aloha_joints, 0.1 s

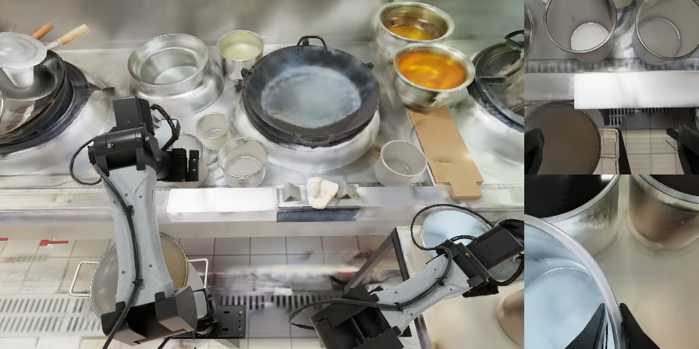R joints -65 49 36 -39 12 19, 75 -449 135, 8 -64 -77, -100 -6 -5, 11. L joints 13 77 99 -84 6 12, 276 255 308, 47 0 -88, 0 -100 0, 98. Camera -111 40 859, 56 2 -83, -1 -100 -3
[0.228, 1.345, 1.719, -1.463, 0.104, 0.201, 1.00, -1.130, 0.862, 0.632, -0.674, 0.205, 0.334, 0.11]

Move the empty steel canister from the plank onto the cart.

[0.228, 1.345, 1.719, -1.463, 0.104, 0.201, 1.00, -1.133, 0.896, 0.598, -0.652, 0.222, 0.327, 0.00]
